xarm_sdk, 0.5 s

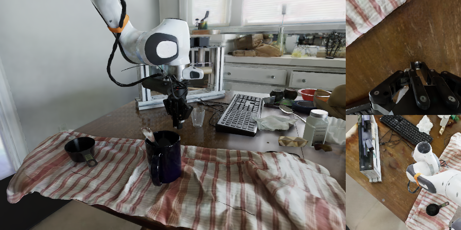R 682 42 24, 0 0 -100, -11 99 0, 16. Camera 290 -533 337, 51 78 -37, 83 -56 -3
arm.set_servo_cartesian([682.4, 42.2, 23.9, 179.9, -0.2, -173.8])
arm.set_gripper_position(159)

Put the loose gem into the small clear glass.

arm.set_servo_cartesian([741.8, 33.6, 103.3, 179.7, -0.3, -177.5])
arm.set_gripper_position(5)
